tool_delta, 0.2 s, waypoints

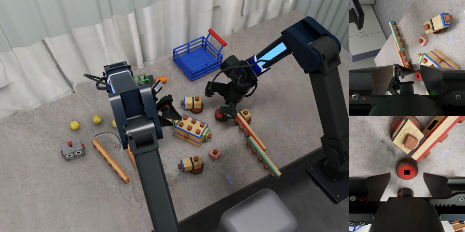R 179 992 752, -24 97 8, -32 0 -95, 68. L -6 844 599, 79 61 -2, -60 79 13, 45. Camera 1037, 0 81 59, 100 1 0

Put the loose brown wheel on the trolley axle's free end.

R499500511500500500501 L500500500500500500501
